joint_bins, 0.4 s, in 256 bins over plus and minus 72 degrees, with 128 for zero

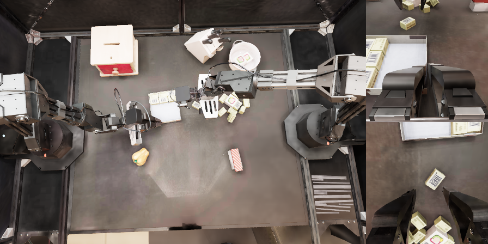R joints -16 14 20 5 44 -25, 106 -59 48, -2 22 -98, 100 8 0, 40. L joints 10 14 66 4 -53 1, 54 95 28, 10 -90 -42, -99 -11 1, 1. Camera -146 15 917, 22 -1 -98, -4 -100 0

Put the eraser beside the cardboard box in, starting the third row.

131 120 144 122 104 159 171 128 128 128 128 128 128 0
